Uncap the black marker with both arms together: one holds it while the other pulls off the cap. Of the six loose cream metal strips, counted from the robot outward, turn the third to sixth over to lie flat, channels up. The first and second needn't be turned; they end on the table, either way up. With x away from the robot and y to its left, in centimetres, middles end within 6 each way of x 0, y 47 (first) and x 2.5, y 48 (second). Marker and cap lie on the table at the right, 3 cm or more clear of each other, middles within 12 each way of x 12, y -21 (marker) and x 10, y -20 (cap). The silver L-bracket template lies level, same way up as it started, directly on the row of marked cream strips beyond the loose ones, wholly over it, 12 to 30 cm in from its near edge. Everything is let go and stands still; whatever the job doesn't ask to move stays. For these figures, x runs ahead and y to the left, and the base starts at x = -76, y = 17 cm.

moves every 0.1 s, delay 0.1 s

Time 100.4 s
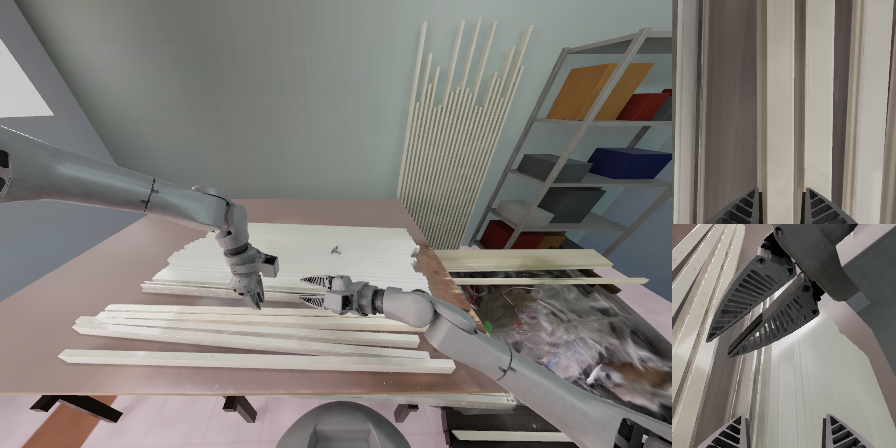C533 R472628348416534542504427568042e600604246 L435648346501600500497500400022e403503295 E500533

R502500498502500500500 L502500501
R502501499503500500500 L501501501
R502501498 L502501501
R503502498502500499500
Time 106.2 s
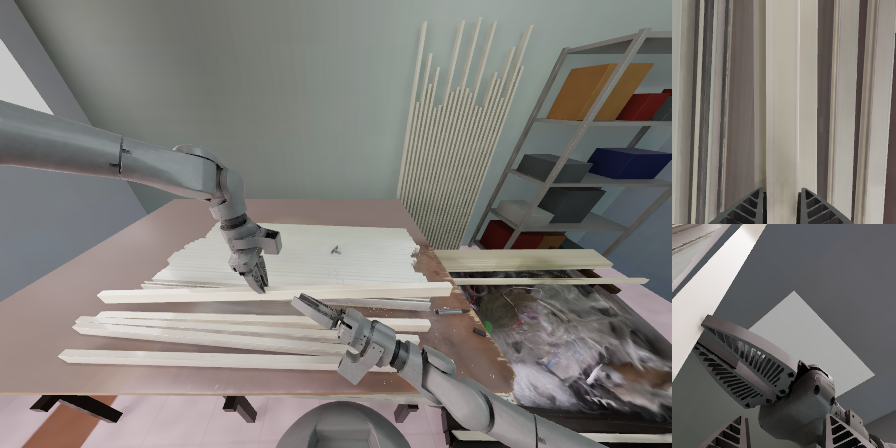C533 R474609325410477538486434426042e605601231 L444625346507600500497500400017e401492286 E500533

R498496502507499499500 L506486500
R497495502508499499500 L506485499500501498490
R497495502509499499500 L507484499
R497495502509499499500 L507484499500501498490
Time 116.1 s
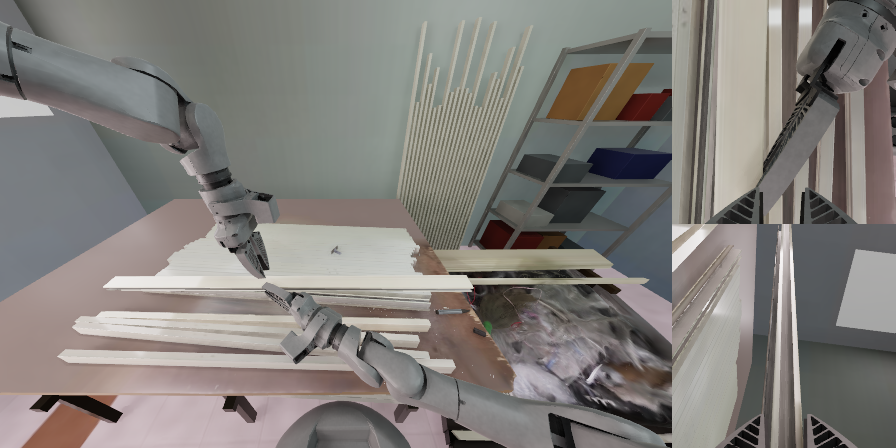C533 R446622344417505555493400498020e589609249 L451599337514599500496500400021e404475270 E500533

R488504504481501504490 L491508504
R489503505481500504490 L491508503500500502500
R490502507482500504490 L490509503
R490502508483501504490 L489509504500501502500
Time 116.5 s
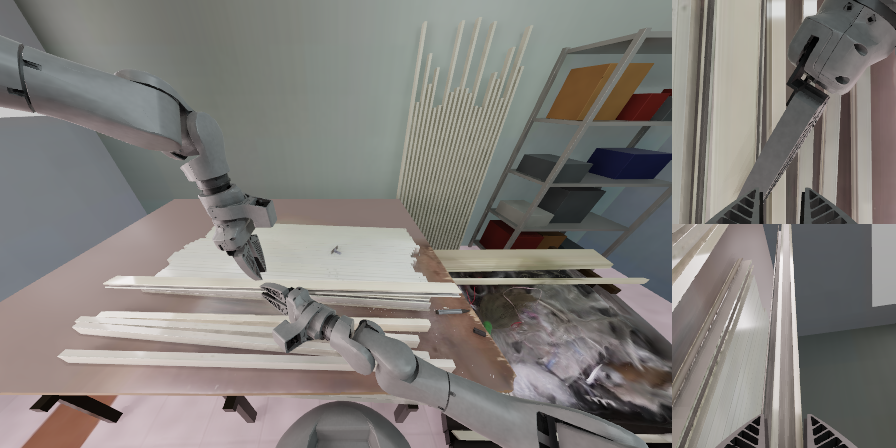C533 R442626346417517553498404527020e583611250 L447603338512599500497500400021e403477271 E500533

R490502509482501504490 L491509505501501502500
R491504511481501503490 L492508505
R492503512482500503490 L491508505500501502500e495508505
R492504511482500503490 L491508505500501502500e495509505
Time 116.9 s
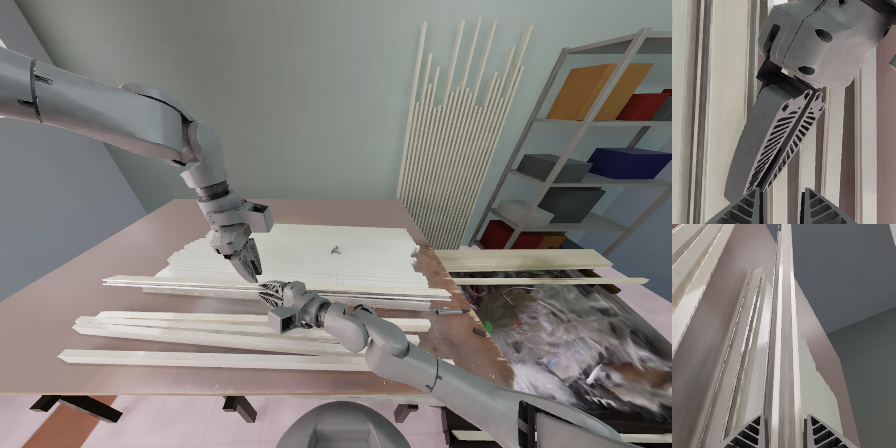C533 R438630349416529546502417556020e576611254 L444606339509600500496500400021e402479273 E500533

R492504511482501502490 L490509503500500502500
R492504510482501502490 L490509504
R492504510482500502490 L489509505501500502500
R493506510482500501490 L490508505501500502500
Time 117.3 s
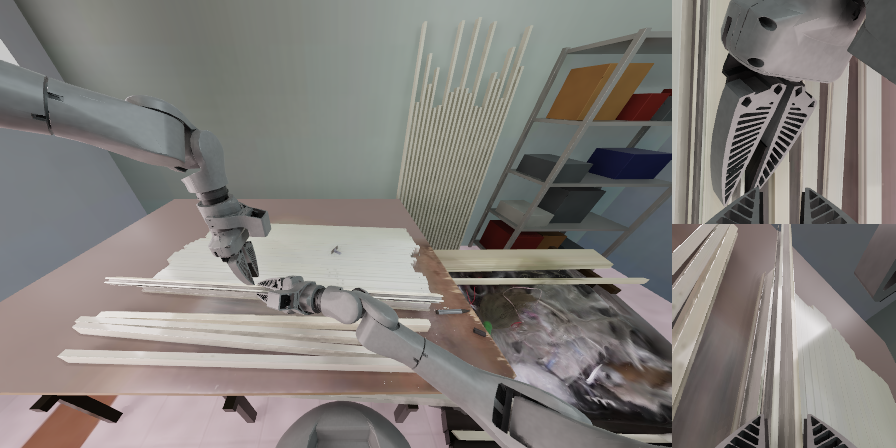C533 R435634351415539536504436577020e569611260 L440610340507600500497500400021e401481274 E500533

R493505510482501501490 L491508505501500502500
R493505510481501502490 L490509506
R494506509481500502490 L489509505500500502500e495510505
R495507508482500502490 L491508505500501502500e495510505
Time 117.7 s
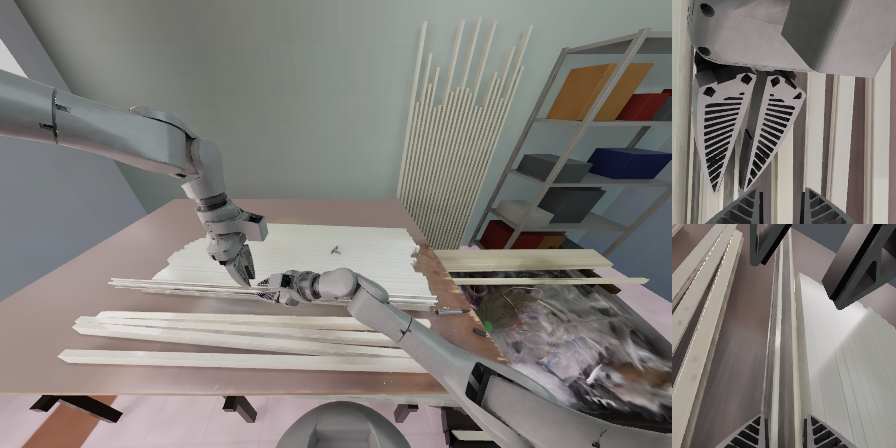C533 R433638354415546525505460592020e561609267 L436613341505600500497500400021e401483276 E500533

R495506508482501501490 L491509504500500502500
R496507507481501501490 L490508504
R496506507481500502490 L489508505501500502500
R497508506481500502490 L490508505501500503500
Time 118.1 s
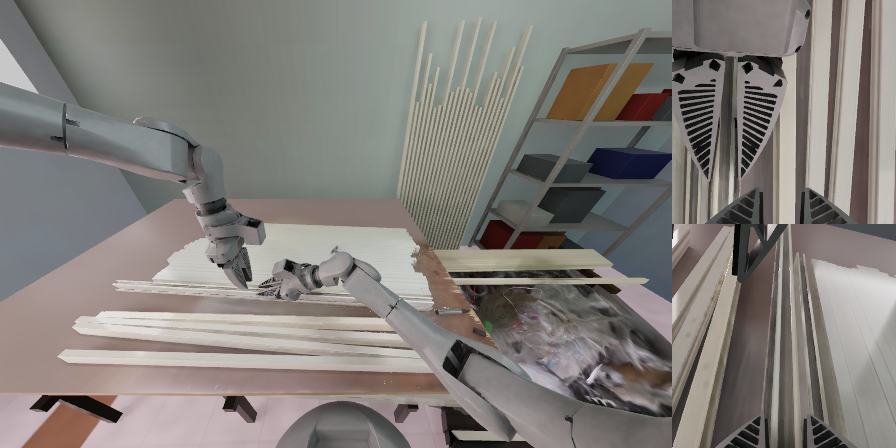C533 R432643355414550511506488599020e553605274 L433617341502600499498500400021e400485277 E500533

R497508506481500502490 L491508506
R498509505489500501490 L490509504e494510503
R498509504 L491511501e491512500
R498510501 L494511498
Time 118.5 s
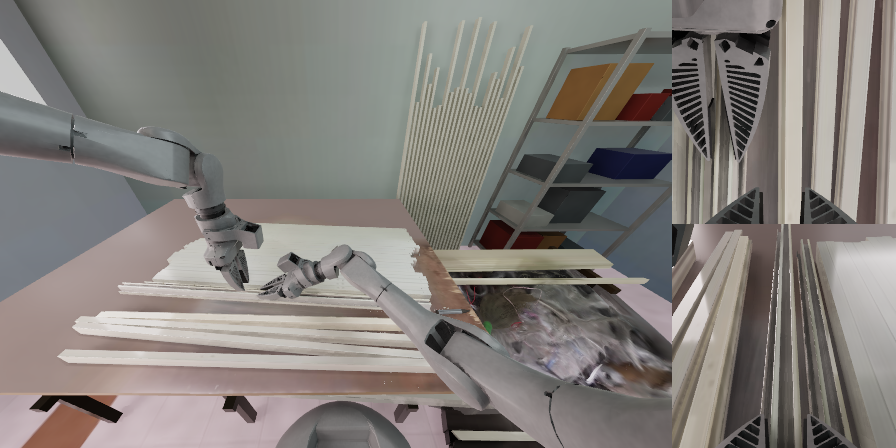C533 R432648357414551505506501600020e549601279 L430620342501600500498500400021e398488278 E500533

R499510501 L494509499
R499510500 L493510500
R498511500 L493511500
R498513499 L493512499e490514499
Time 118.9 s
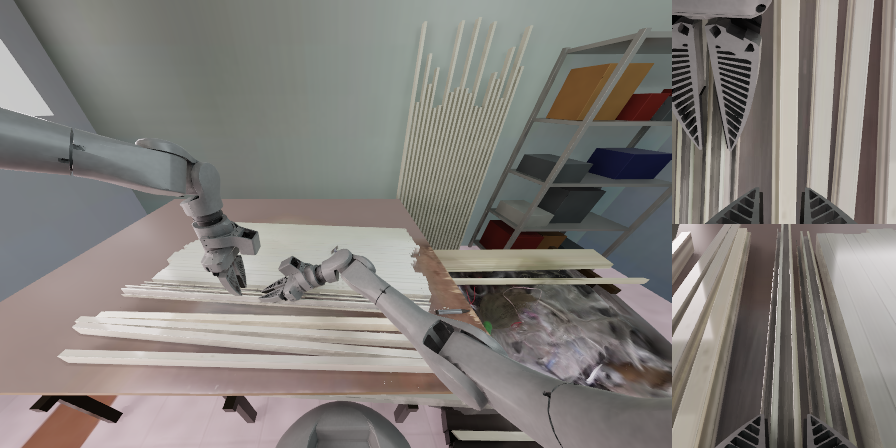C533 R432652357414550505506501600020e548601279 L427624341501600500498500400021e396491278 E500533

R498510499 L493512500e489516498
R498506499 L494513497
R498505499 L493512498
R499503500 L492513498
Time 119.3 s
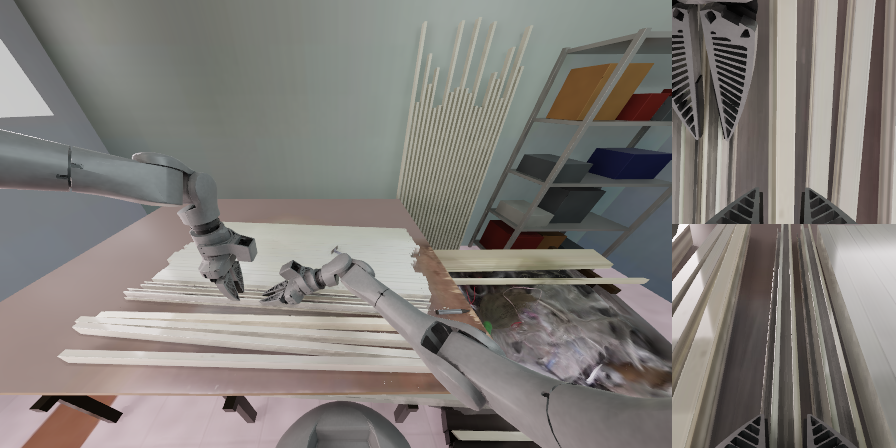C533 R432656357414550505506501600020e548601279 L424630340501600500498500400021e393496277 E500533

R499501500 L492513499
R498500500 L492512500e492514497
R498499500501500500514 L494511502e492515499
R498498500501500500508 L496512500
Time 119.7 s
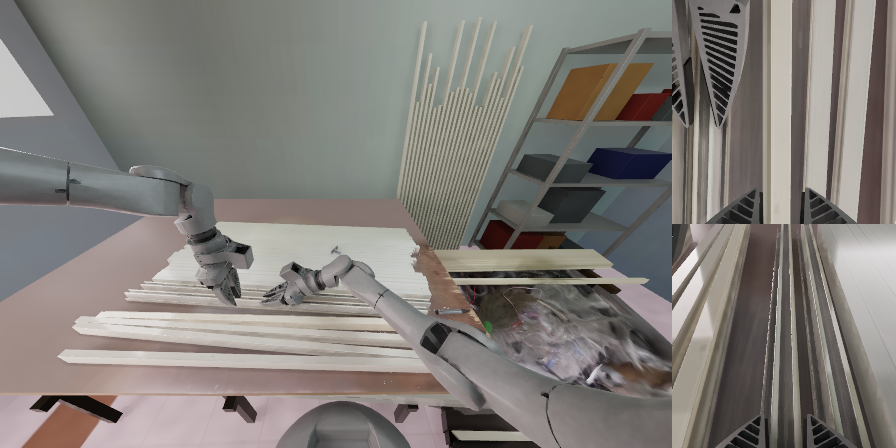C533 R432656357414550505506501600024e548601279 L421634339501600500498500400021e391499277 E500533

R501493500501500500507 L496510500
R505490500 L497507503
R508489500 L497506503
R509489500e512502502 L497505503
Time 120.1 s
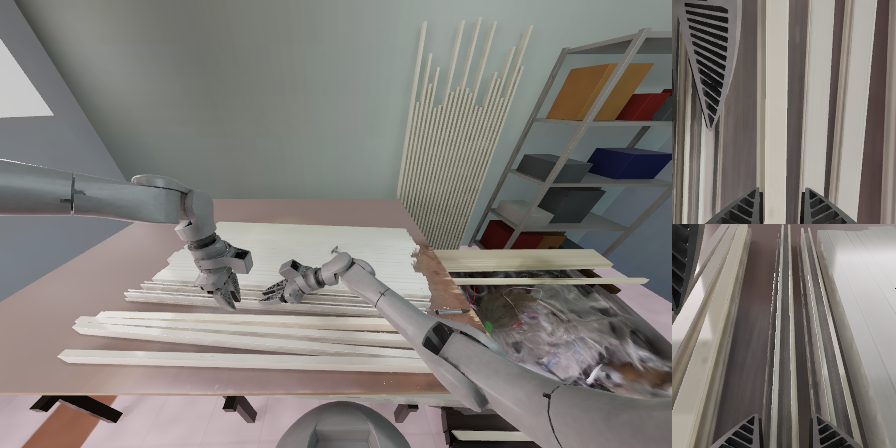C533 R433652357414550505506500600027e549602279 L421637339501600499498499400021e390501277 E500533

R506494499e509501502 L498503503
R508496500503500499505 L498503503
R511494498505500500505 L498504503
R513496495506500499500 L498504503e497507500
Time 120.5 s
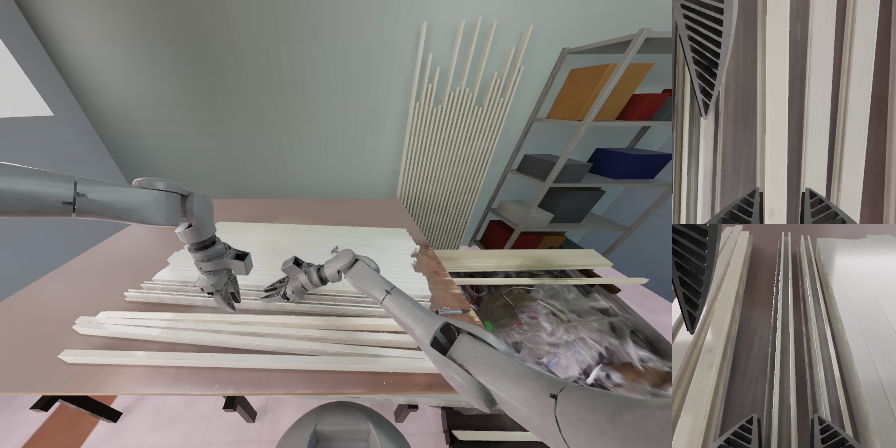C533 R436648356413549506505496600031e554604277 L420639339501600500498500400022e390502277 E500533

R515497495507501499500 L498503503e497507500
R515496495507501499500 L499504501
R515498495506501499500 L498503502
R511499498504501499500 L498502503
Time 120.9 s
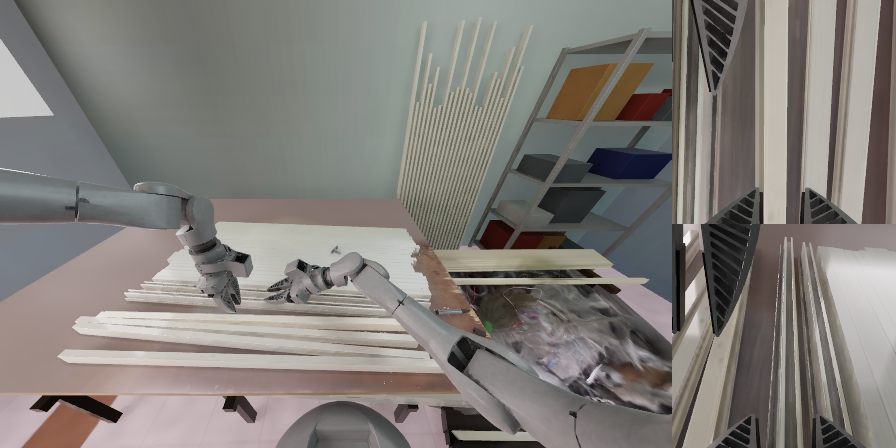C533 R440646354413549511506488599031e560606273 L420640338501600499498499400022e390504278 E500533

R511499498505500499505 L500501504
R513496498506500499505 L503502504
R515495497507501499500 L504502504
R514495496507501499500 L506502501
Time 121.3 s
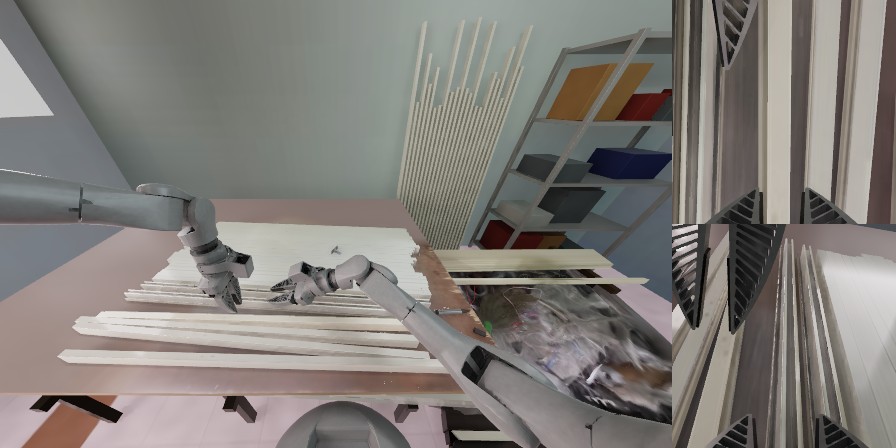C533 R444643352414548515506481598034e565608269 L421641339501600500498500400022e390504279 E500533

R514496495507500499500 L506502501
R514495496507500499500 L506502501
R514495496507501499505 L507502501
R514495495508501499505 L507503501
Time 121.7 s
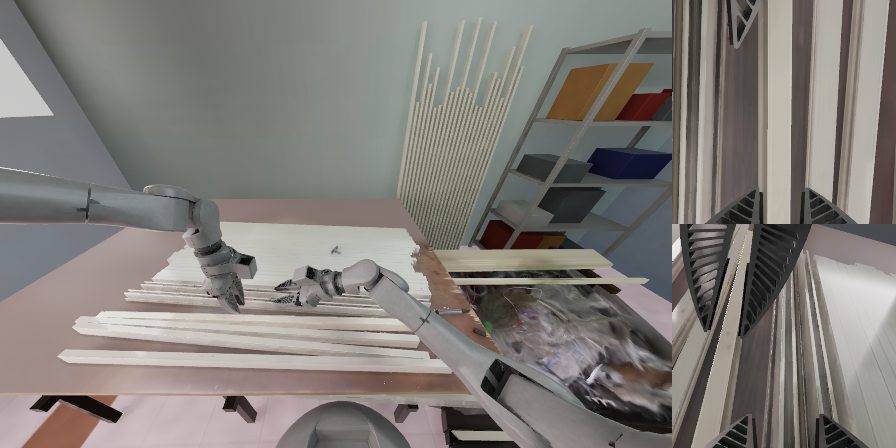C533 R449641350414547519506472596036e571610264 L423642339501600500498500400022e391504280 E500533

R514495495508500499500 L507503501
R514495495508500499500 L507503501
R514494496508500499500 L507503501
R511496496506500499500 L505502500
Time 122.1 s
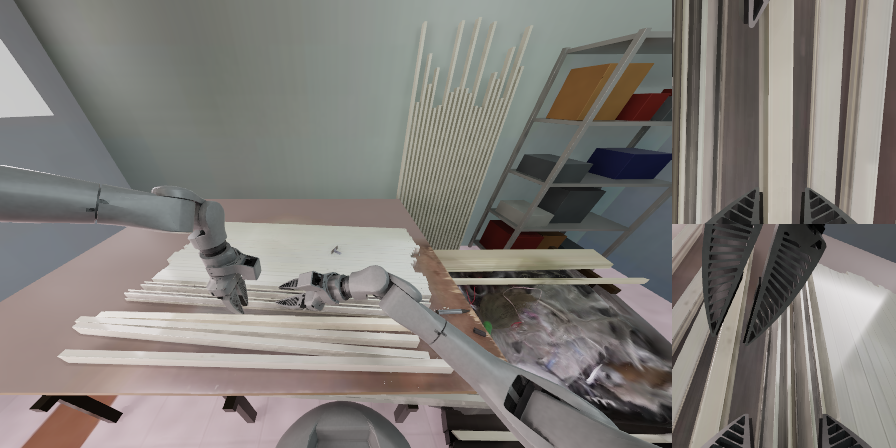C533 R454638348414546524505460592038e578610258 L426644339501600500498500400022e392504282 E500533

R511496496506501499506 L505502501
R512494495508501499506 L507502502
R512494493509500499500 L508503501
R512495494508500499500e519497489 L508503500
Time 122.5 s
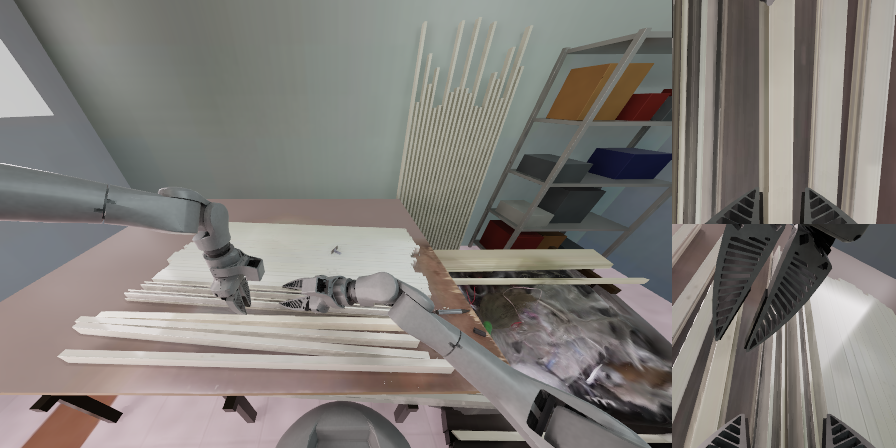C533 R458635346415543530505451587043e583610254 L428645339501600500498500400022e393505284 E500533

R512495495507500499500e518496490 L507503500
R507498495505500499500 L504502501
R506498496505500499500 L504502501
R507496496506500499500 L506501502
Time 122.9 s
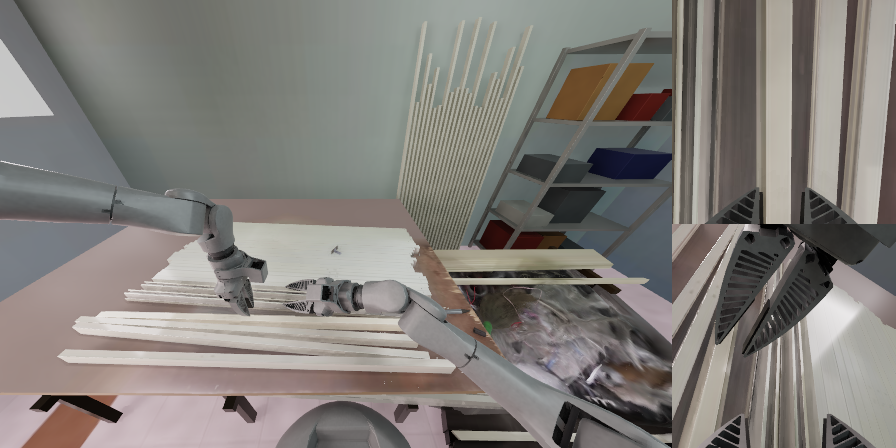C533 R460633344415541533505444583043e588609250 L430646339501600500498500400022e394505286 E500533

R508495496507500499500 L506502501
R508496496507500499500 L506502501
R507497496506500499500 L506502501
R506497496505500499500 L505502501
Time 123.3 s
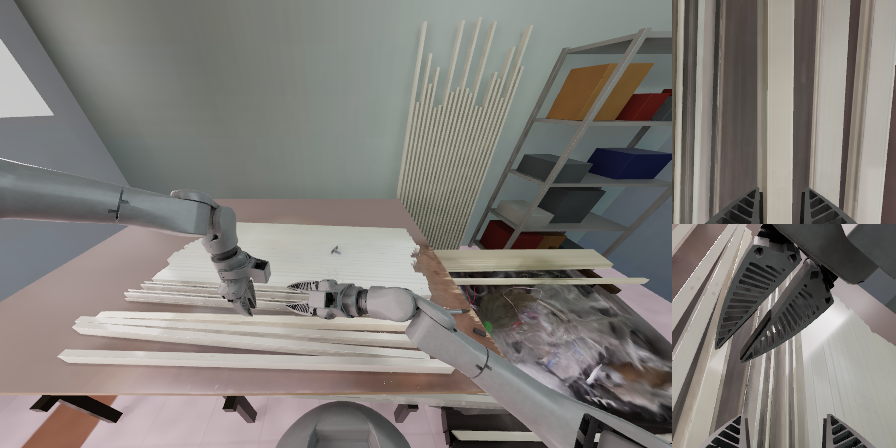C533 R463631343415539536504438578043e591608247 L432646339501600500498500400022e395505287 E500533

R505497497505500500500 L504501501
R504498498504501500500 L504500501
R504498498503501499500 L504501501
R504497498504500499500 L504501501
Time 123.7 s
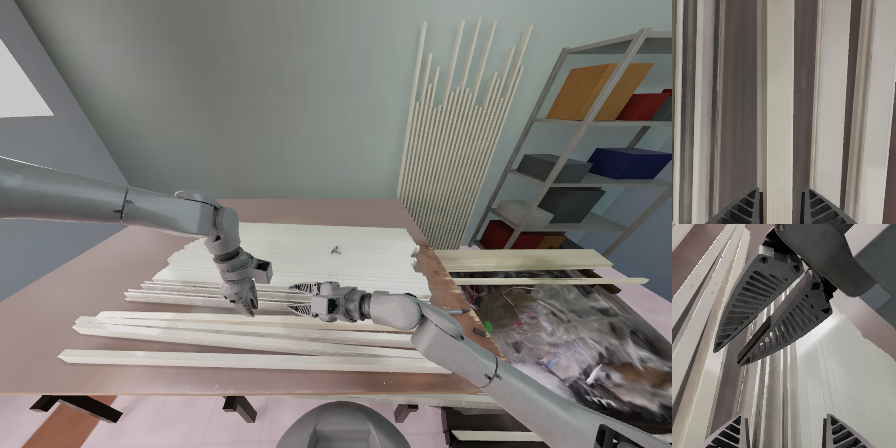C533 R464630341415538538505434575043e593608245 L432647339501600500498500400022e395505288 E500533

R504498499504500499500 L505501501
R504498498504500500500 L505501502
R503498498504500500500 L504501501
R503499498503500499500 L503500501
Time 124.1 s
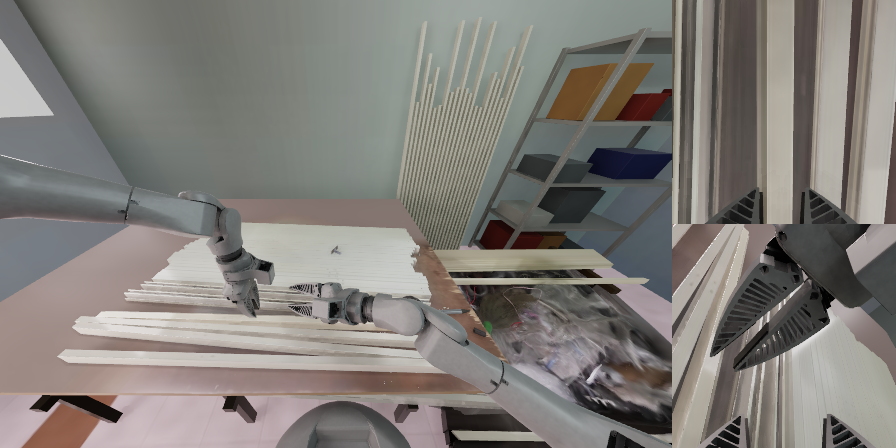C533 R465629341415536540504431572043e595607243 L434648339501600500498500400022e396506289 E500533

R503498498 L503500502
R503498499503500500500 L503500502
R503499500503501500500 L503500502
R503500499503500499500 L503500502
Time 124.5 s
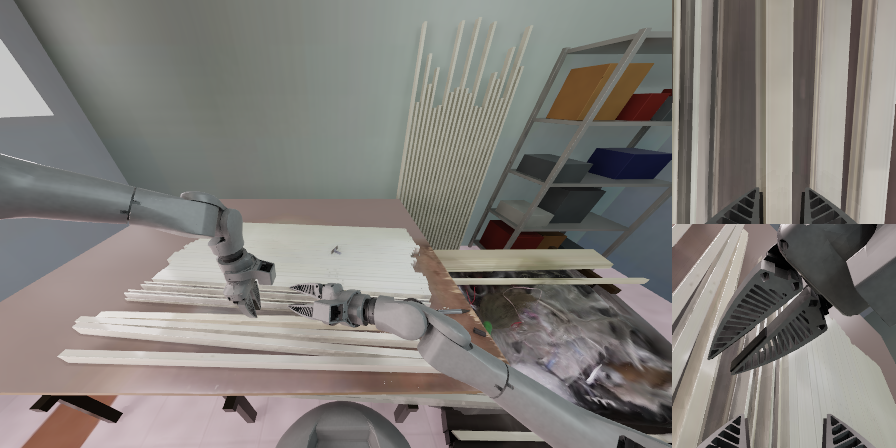C533 R466628340415535541504428570043e596606242 L435648339501600500498500400022e396506289 E500533

R502499499 L503501502
R502498499503500499500 L503501502
R502498499503501500500 L502500501
R502499497503500500500 L502500502
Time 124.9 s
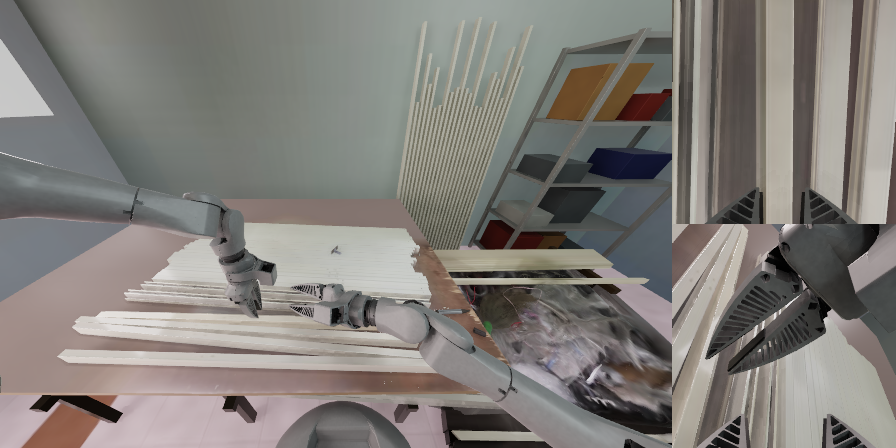C533 R466628340416534542504427568043e597606241 L435648339501600500498500400022e397506290 E500533

R502499497 L503500502
R502499498502500499500 L503500502
R502498499 L502500502
L502500502
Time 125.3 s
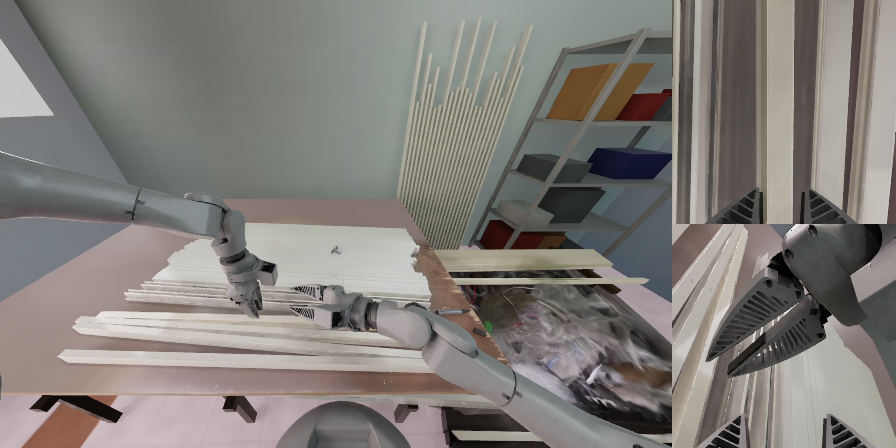C533 R466627339416533542504425566043e598606240 L436648339501600500498500400022e397506290 E500533

L502499502
R502500502 L501499502
R502500502
hold
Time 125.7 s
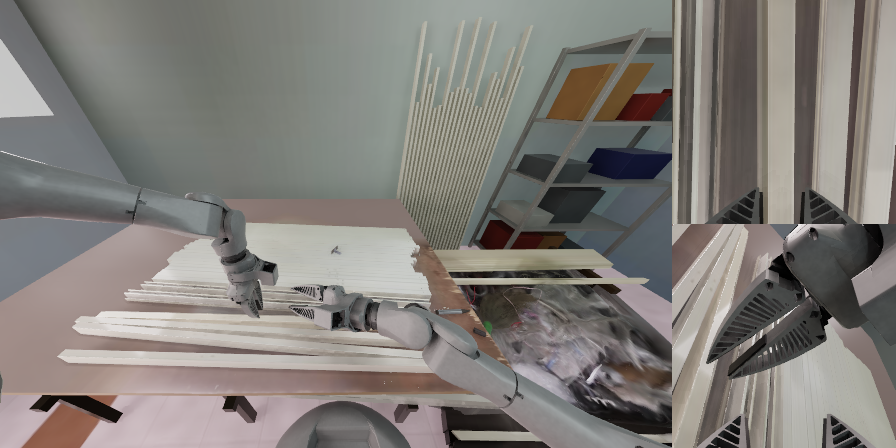C533 R467627339416533542504425566043e599605239 L436648339501600500498500400022e397506291 E500533

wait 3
R502498497505500500500 L500504500
R504495493510500500500 L500508500
R504495488510499500500 L501511500500501501500
R504497486510498499500 L502511500
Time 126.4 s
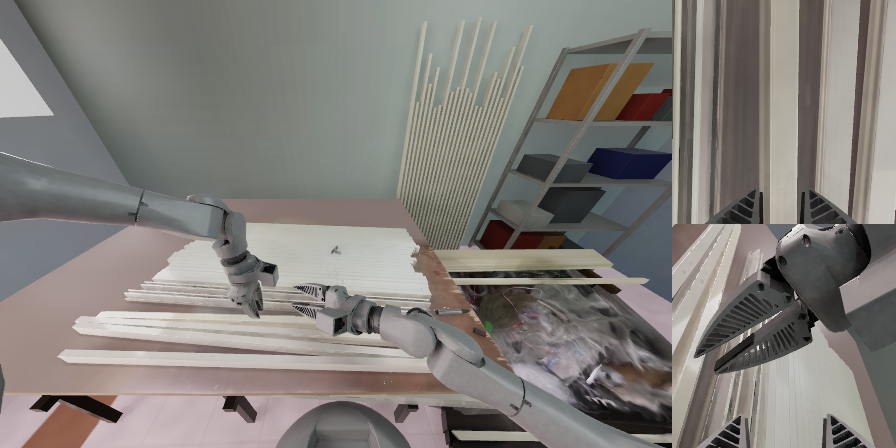C533 R469625338416528547504418557043e601604237 L436651340500600501497501400022e397507291 E500533

R504496486511499499500 L501509498
R504495484511499499500 L500507498
R504495483510499499500 L500506499
R502497487507499499500 L500504499
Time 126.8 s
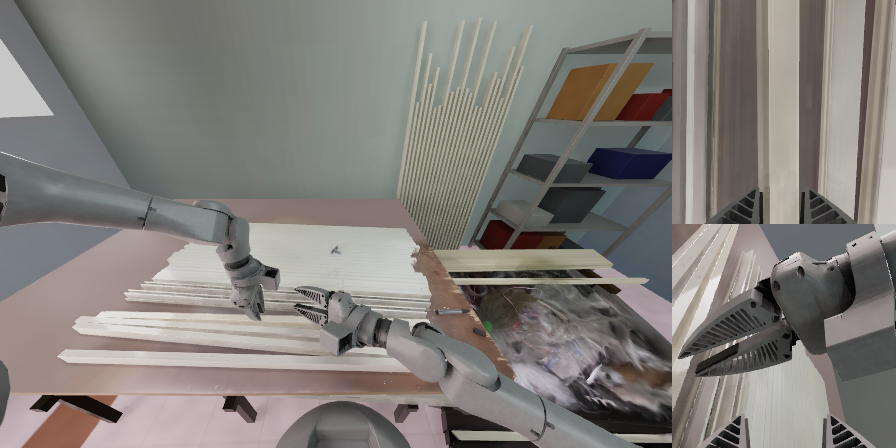C533 R471622334417521551503409542043e605601232 L436654340499600500497500400022e398509293 E500533

R502498487507499499500 L501504499
R503495486510499499500 L502504500
R504495484512499499500 L502505500
R502498488507499499500 L502503499
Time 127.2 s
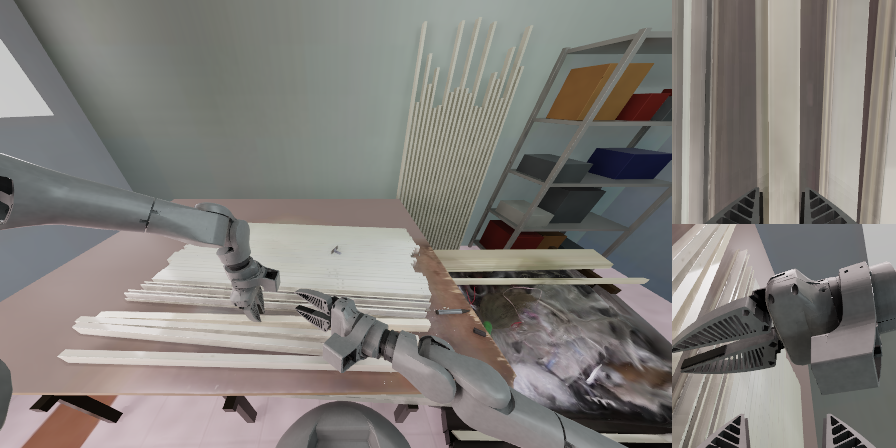C533 R473619331417514554501404528043e608598228 L435656340499600501497501400022e399510294 E500533

R502499487507499498500 L502503498
R503495487511499498500 L502504499
R503496486511499498500 L502504499
R504497487513499498500 L502502499499500499478
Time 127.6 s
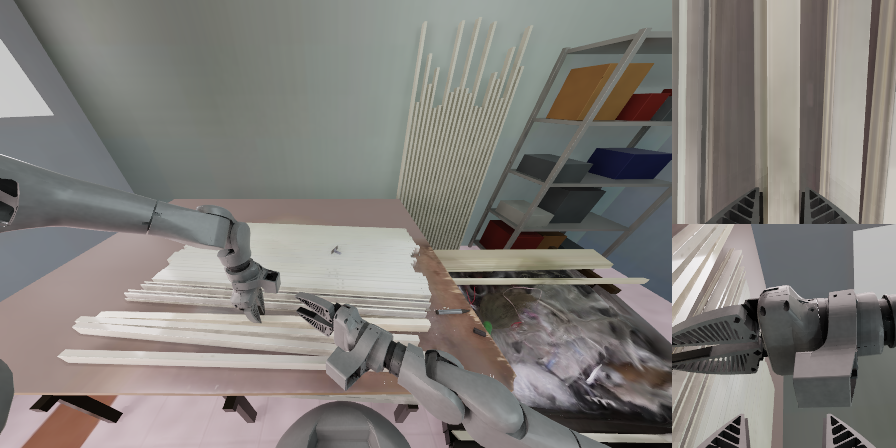C533 R475617326417509554498401513043e611596225 L435657340499600500497500400022e399510294 E500533

R504496487515499497500 L502501499499500499478
R504500490510499497500 L502500499500500500483
R503499491511499498500 L502494498500501500483
R504497490516499497500 L501489498500501500483
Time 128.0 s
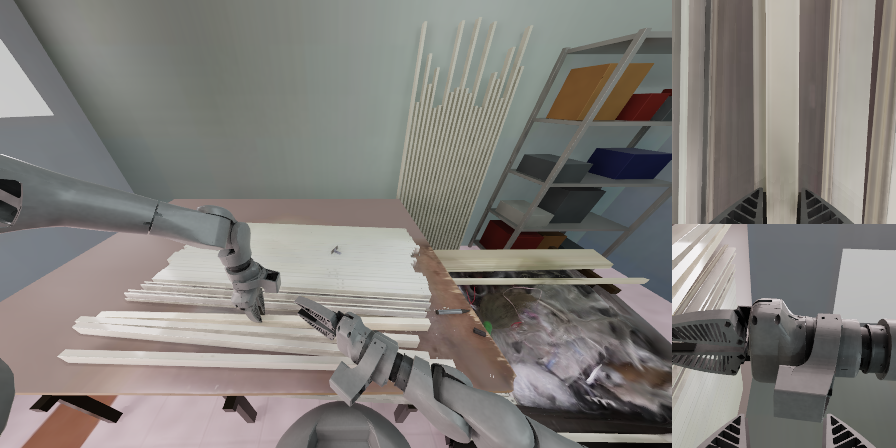C533 R476613322416499554495401489043e612594222 L436656340500600500497500400017e399510294 E500533

R503499492515499496500 L499485500
R502499495514499497500 L499484501
R501499497512500498500 L498486501
R500500500509500498500 L498487501
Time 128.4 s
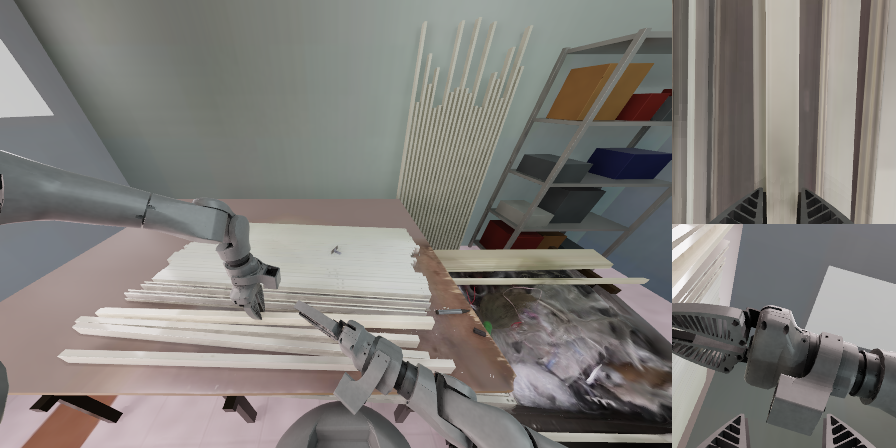C533 R477612320415492552491405471043e612593221 L437651340500600500497500400017e398507292 E500533

R500499501508499498500 L498486500
R500499501508499498500 L499484500
R500499501508500498500 L499484501500500500490
R499499501506500499500 L499487501
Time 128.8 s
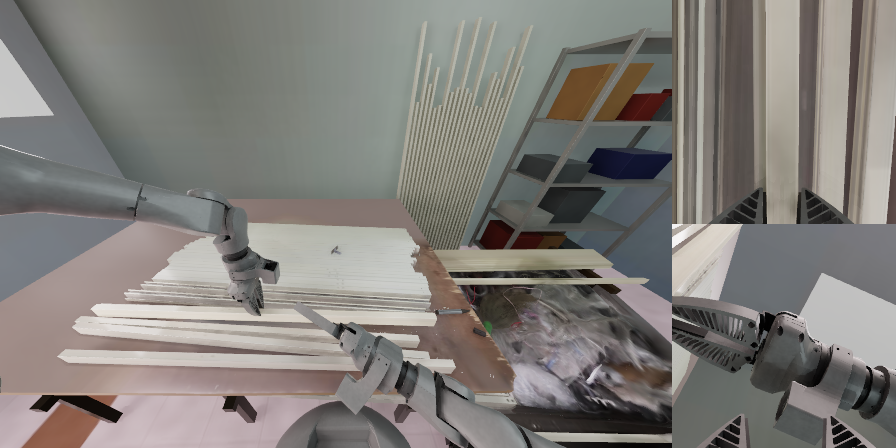C533 R477611320414488550489409460043e611594222 L437645340500600500497500400017e398504290 E500533

R499499501506499499500 L501488500500500499490
R499499501508499499500 L503487500
R499499502508499498500 L505485500500500498490
R499498502508499498500 L506484500
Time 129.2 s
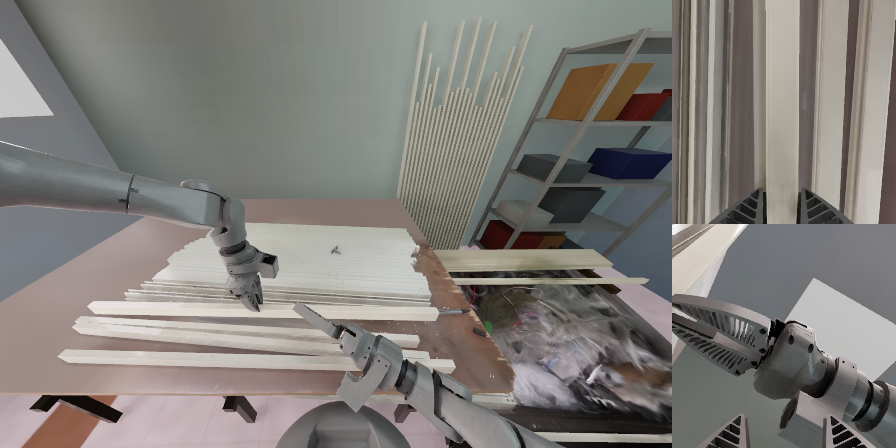C533 R477610319413485547488414451043e610596223 L437640340501600500497500400017e397502288 E500533

R499498501507499499500 L506487500
R498499501507500499500 L506487500500501498490
R498499501508499499500 L505486500
R498498501508499499500 L506485501501500498490
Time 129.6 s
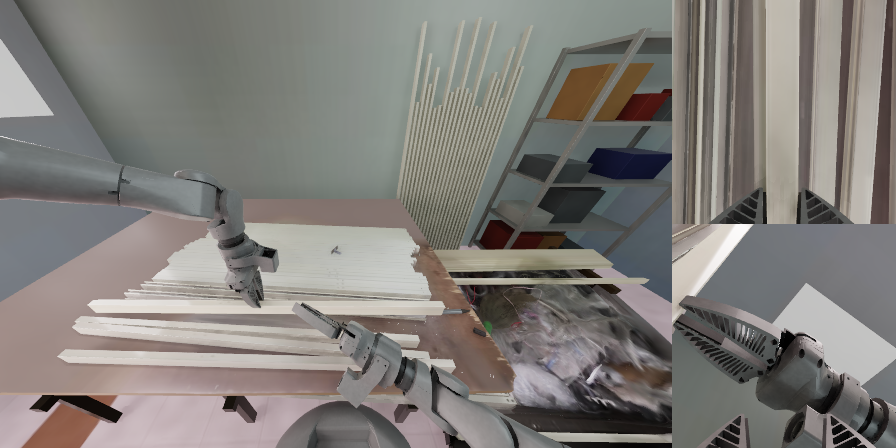C533 R476609319412481544488420441043e609597224 L439635340503600500497500400017e396500286 E500533

R498498502508499498500 L507485500
R498498501507499498500 L506486500500500498490
R498499502507499499500 L505487500
R498499501507499499500 L506486501
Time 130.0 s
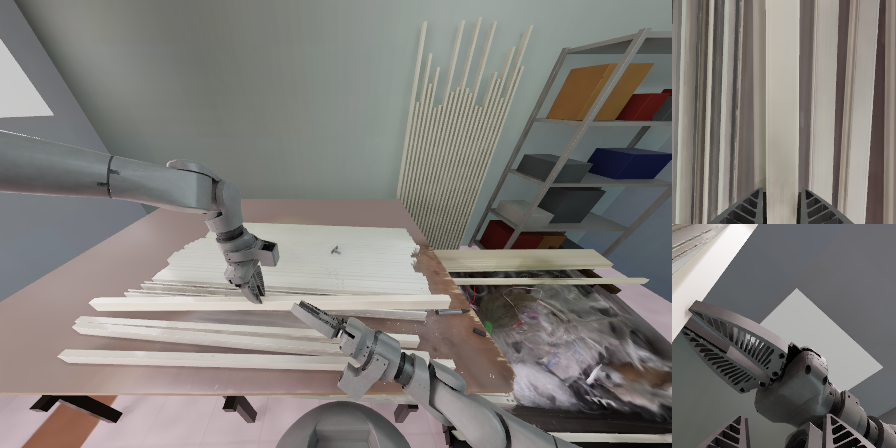C533 R475608319411478540487428432043e608598226 L442630340505600500497500400017e395498284 E500533

R498499502508499498500 L507484501500501498490
R497498501508499498500 L506484500
R497498501507499499500 L506487501
R497499501507499499500 L506487500501500498490
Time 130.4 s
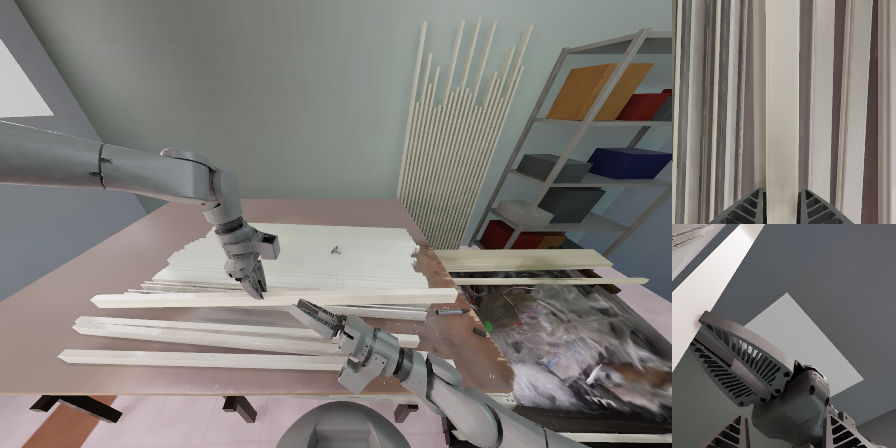C533 R475608319410476537486436425043e606600228 L444625340507600500496500400017e395496282 E500533

R497499501508499499500 L505486499
R497498502508499499500 L506485500500500498490
R497498502508499499500 L506485500
R497499501507499499500 L505487500500500498490
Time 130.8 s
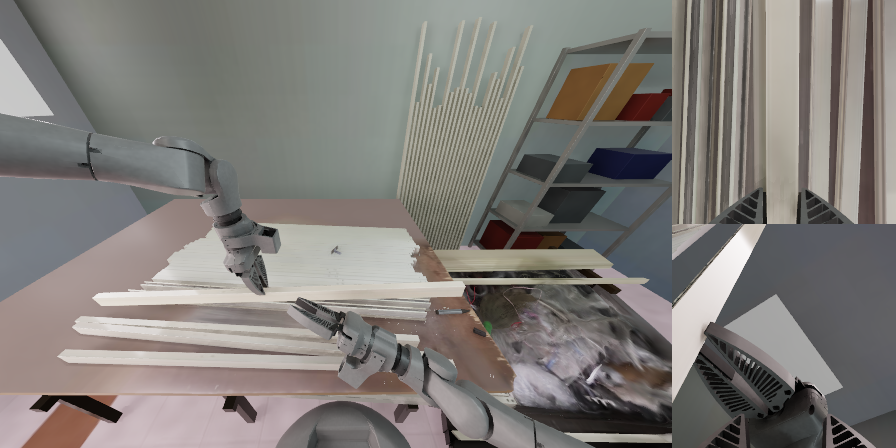C533 R474607319409473532487446417043e604602230 L446619340510600500496501400017e395495280 E500533

R496499501507499499500 L505487501
R496498501508498499500 L506485501500501498490
R496498502508498499500 L506484501
R496498502508499499500 L507484501500500498490
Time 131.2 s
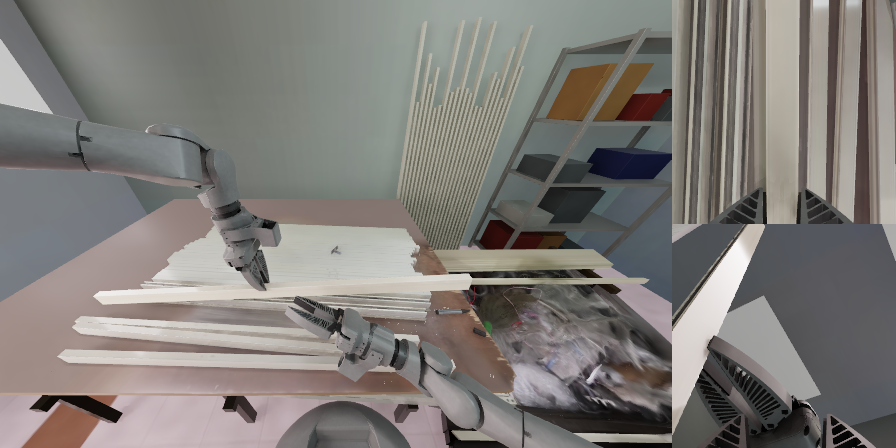C533 R472606319408472527488455412043e602603233 L448615340512599500496500400017e395493278 E500533

R496499501507499499500 L505487501
R496499501507499499500 L504487501501500498490
R495499502508498499500 L506486500
R494498502508498499500 L507484500500501498490e505488495
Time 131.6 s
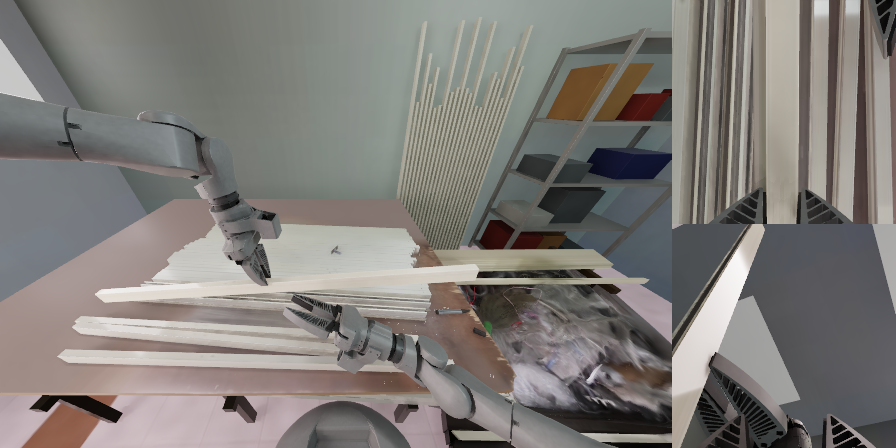C533 R471606319407471521489466406043e600605236 L451609340514599500496501400017e395491277 E500533

R495498502508499499500 L506484500e506487496
R496498501507499499500 L504486503
R495499501507498499500 L506487501500500498490
R494499501508498499500 L506486500
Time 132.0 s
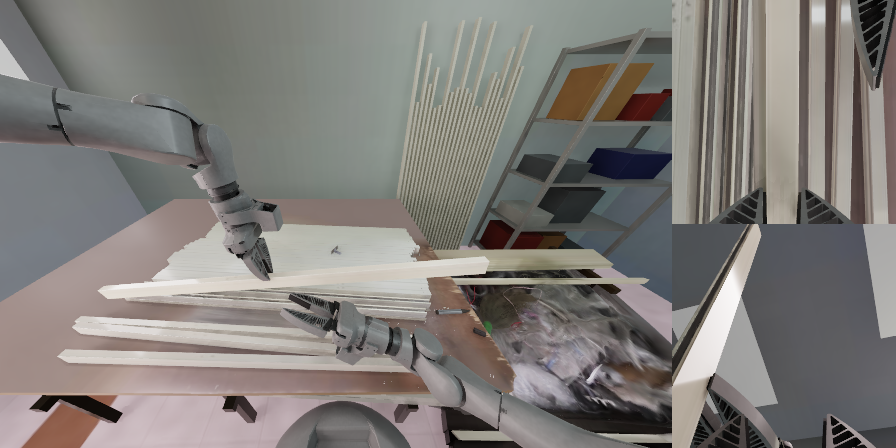C533 R469606318406470516491475404043e597606239 L452605340516599500496500400017e396488275 E500533

R494499501509499500500 L506484501501500498490
R494498501508498500500 L506484500
R494499502507498499500 L506487499500501498490e505488495
R494499502507499499500 L505488498e506487495
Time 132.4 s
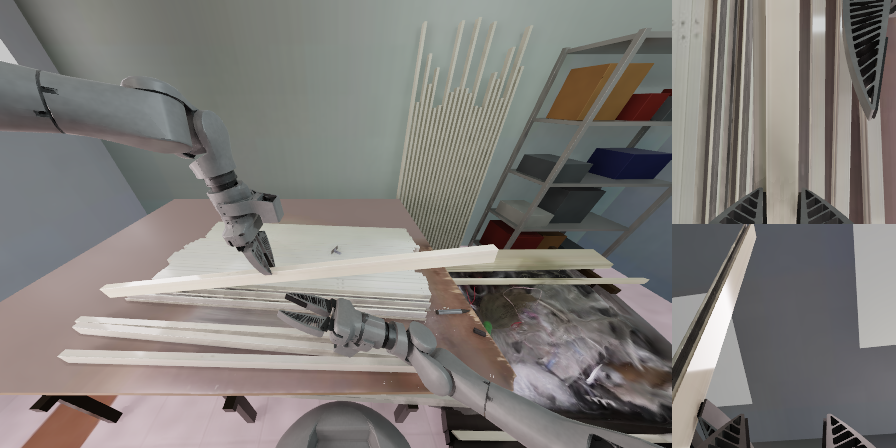C533 R467605318405470510493488401043e594608243 L455600340518598499495500400017e397486273 E500533

R494499501508499500500 L506484501
R493499501508498500500e495500518 L507484499501500499490
R493498501509498500500e497499520 L506485497500500498490
R496497505508499499500 L505488497
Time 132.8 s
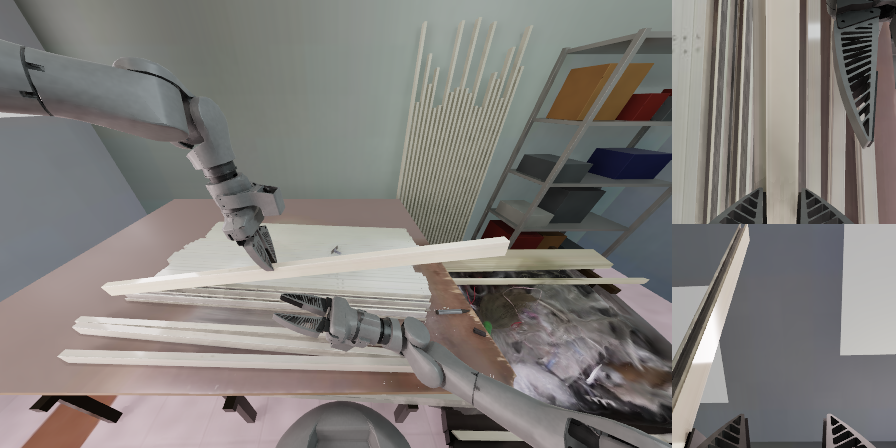C533 R465605317405469505496498400043e591608247 L457595339520598500495501400017e398483272 E500533

R495498510504500500500 L506491496e505490494
R494499513 L506492494e506489493
R494498515 L505492494
R494497516e498497518 L505493492
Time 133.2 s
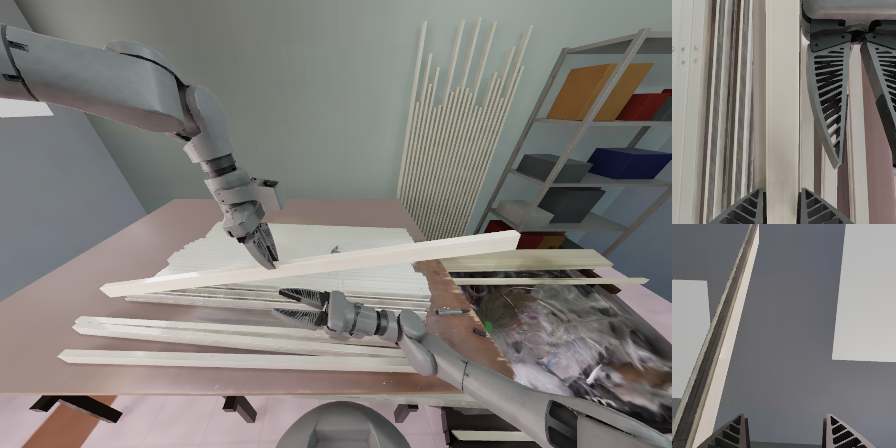C533 R462605322405469503496502400043e589608253 L460591337520598500495501400017e399480270 E500533

R494498516e499496519 L505493492
R497497520 L505493494
R498497514 L503495496
R497497509 L501498499e504493495
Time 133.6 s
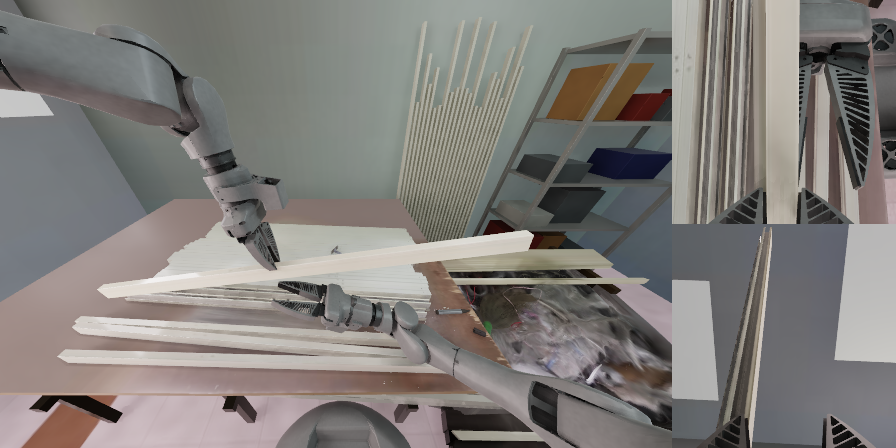C533 R461605326405469503496502400043e588608258 L461590334520598500495501400017e400479268 E500533

R496497510 Le505493496
R496497511e500496514 L500498501
R496497511e501495514 L501498501
R499495514
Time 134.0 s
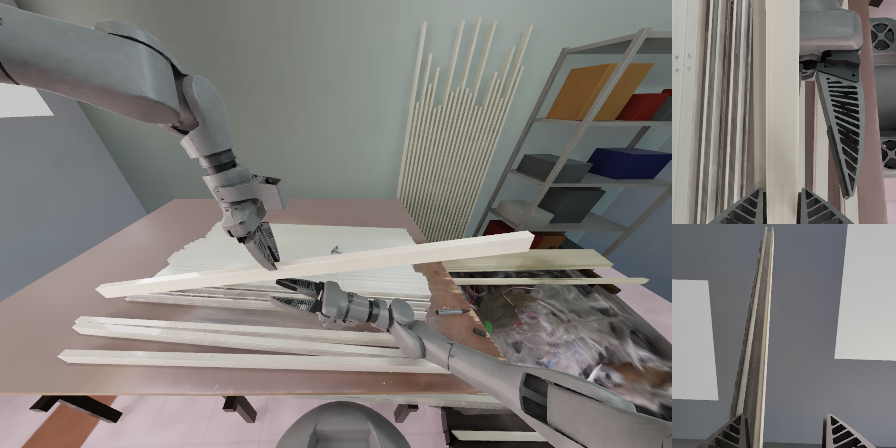C533 R460604329405469503497502400043e587607261 L461590334520598500495501400017e400478268 E500533

R498496512
R497498510
R497498509
R497498507e501496510 Le504494497
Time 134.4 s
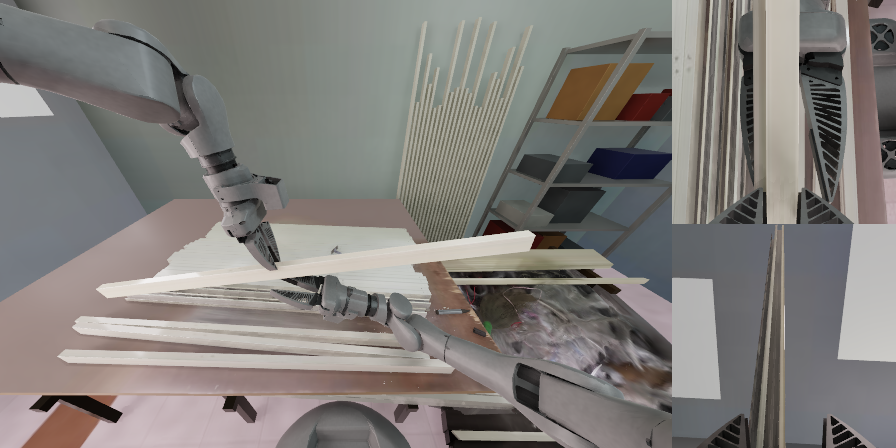C533 R459603332405469503496502400043e586606264 L461590334520598500495501400017e401477268 E500533

R498498506e503495510 Le505493496
R501496508
R501495506
R500496504
